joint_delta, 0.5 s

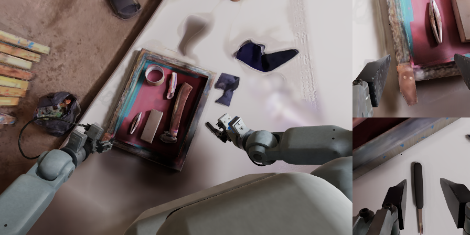R joints -51 30 -49 108 64 -10 35, 275 -193 91, 46 19 -87, 38 -93 0, 37. L joints 37 -20 43 -101 -48 20 7, 375 234 152, 35 -40 -85, -75 -66 0, 68. Camera 129 35 1206, 21 -7 -98, -32 -95 0

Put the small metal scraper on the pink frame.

R497561489404480525472499 L500500500500500500500501
